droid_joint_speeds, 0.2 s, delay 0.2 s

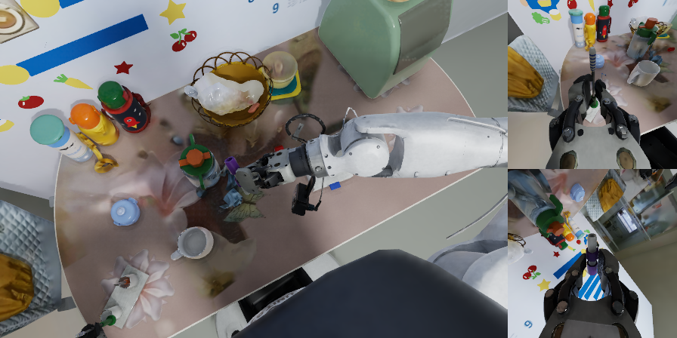R joints 16 -10 -26 -133 -153 1 -15, 349 -79 294, 36 84 -41, -56 54 63, 20. L joints 138 19 -55 -120 6 19 79, 262 363 180, 92 -34 -21, -35 -94 -1, 4. Camera 213 -20 914, 22 -14 -97, -54 -84 0

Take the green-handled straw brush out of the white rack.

[0.00, 0.00, 0.00, 0.00, 0.00, 0.00, 0.00, 1.00, -0.13, -0.93, -0.08, 0.13, 0.91, 0.18, -0.75, 1.00]
